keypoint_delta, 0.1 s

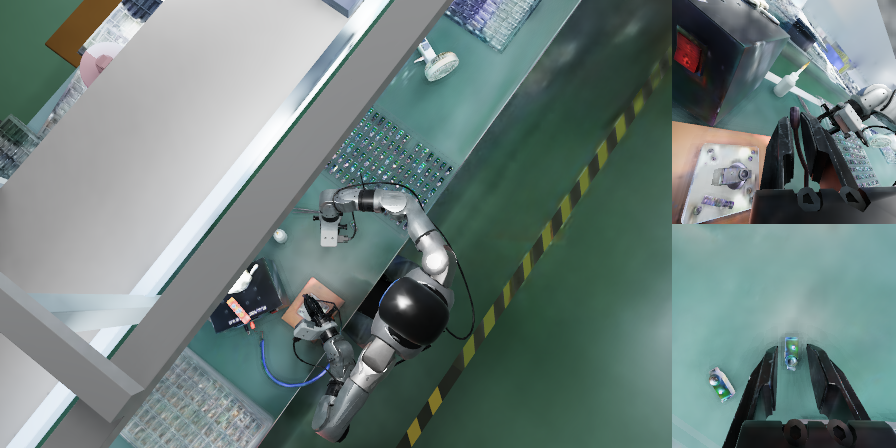R -19 1444 187, -1 90 -44, -100 1 3, 24. L -79 1334 1, -51 29 81, 53 -64 56, 8. Camera 1460, 0 99 15, 100 0 0

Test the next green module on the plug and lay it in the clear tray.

R501502500506502504497502504 L500500500496505496505495504
